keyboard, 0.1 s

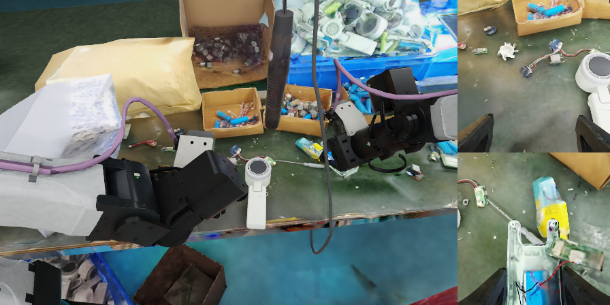R 203 494 423, -37 82 44, 87 13 47, 42. L -72 432 323, 8 59 80, 99 5 -14, 62. Camera 569, -3 75 66, 100 4 0

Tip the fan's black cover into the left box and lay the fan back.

R> a5 f2 w7 q1 l1 x42 L> d7 f3 i1 x1
